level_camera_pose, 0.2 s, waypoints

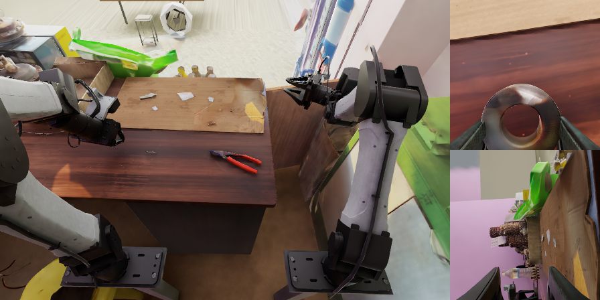R 214 458 640, -86 1 52, 0 100 -4, 36. L -332 483 430, 8 88 46, 98 2 -20, 51. Camera 543, -1 79 62, 100 1 0
R554615410414501552500600496036 L417621357508588546598502480051

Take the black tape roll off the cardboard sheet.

R553614410414501551499600497035 L418629355510589544598499478010
